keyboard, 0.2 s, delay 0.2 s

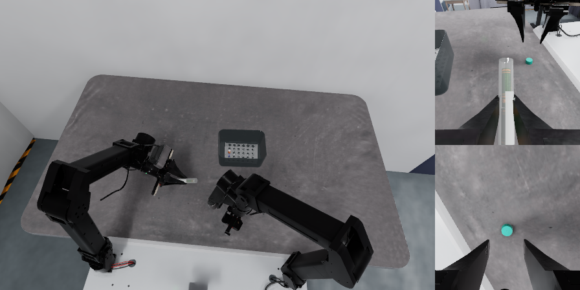R 80 856 270, -11 99 4, 49 1 87, 41. L -96 827 381, 88 41 -23, -25 1 -97, 16. Camera 942, 2 84 54, 100 -3 0

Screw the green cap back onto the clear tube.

R> f14 k1 e1 l2 z5 L> x16
